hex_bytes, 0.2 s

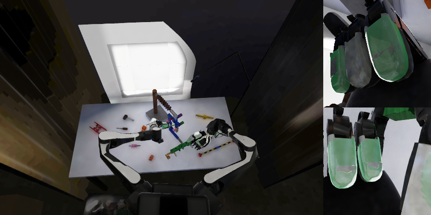R 182 1182 514, -98 8 19, -6 -99 14, 27, tips 45 103 74, 49 50 78, 24 79 11, 36 79 -5, 51 78 -21. L 32 1149 632, 76 38 52, -64 54 54, 33, tips 21 -105 68, 22 -44 71, 16 -78 7, 32 -76 -5, 50 -74 -17. Camera 1306, 0 83 56, 100 0 0

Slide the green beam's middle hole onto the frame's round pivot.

800800800800800800EE280080080080080080080080080080080080080080080082C85690577E86C7EA9A2800800800800800800800800800800800800800800800
